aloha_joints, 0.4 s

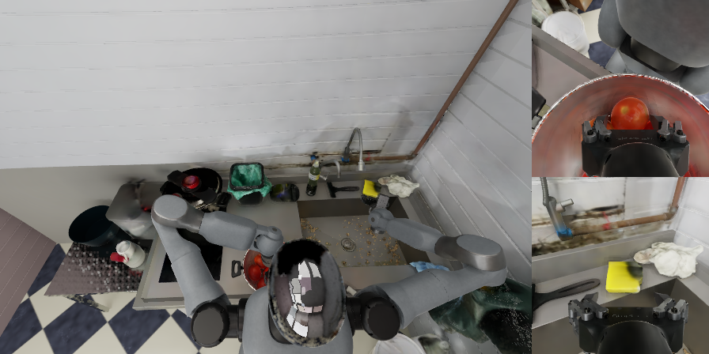R joints -128 -21 60 101 117 10 39, 598 -526 84, 77 -34 -53, -41 -91 0, 93. L joints 137 59 -94 -131 -36 30 54, 182 21 67, -21 -14 -97, -53 85 -1, 71. Camera -121 61 1114, 66 0 -75, -4 -100 -3
[2.395, 1.024, -1.643, -2.293, -0.621, 0.516, 0.950, 0.69, -2.234, -0.358, 1.044, 1.767, 2.043, 0.168, 0.672, 0.91]

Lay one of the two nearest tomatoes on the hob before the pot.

[2.388, 1.038, -1.624, -2.293, -0.632, 0.508, 0.932, 0.60, -2.234, -0.358, 1.044, 1.767, 2.043, 0.168, 0.672, 0.92]
